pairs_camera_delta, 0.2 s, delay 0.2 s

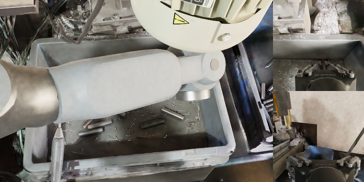R 645 61 461, -39 -65 65, 91 -37 19, 102. L 76 -73 834, -5 -11 99, 99 -9 4, 10. Camera 730, 0 -46 -89

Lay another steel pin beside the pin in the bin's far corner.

L: position x=+0 y=-1 z=+5 rotation rx=+0.3 ry=-0.1 rz=-0.2 grip=+14
